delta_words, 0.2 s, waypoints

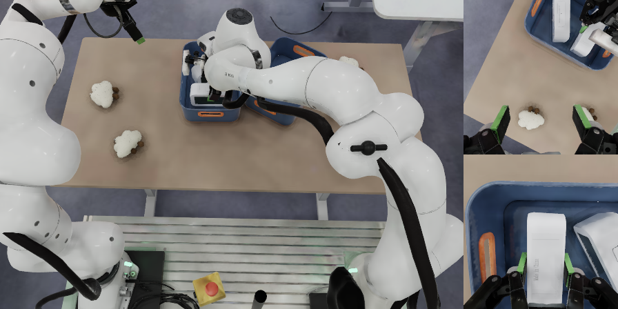R -62 1049 744, -25 97 1, 0 -1 100, 47. L -272 842 804, 22 97 13, 50 0 -87, 82. Camera 1118, 0 90 44, 100 0 0

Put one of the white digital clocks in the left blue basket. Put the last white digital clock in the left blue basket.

R down 4 tipaway 0 open 18 L right 0 tipaway 0
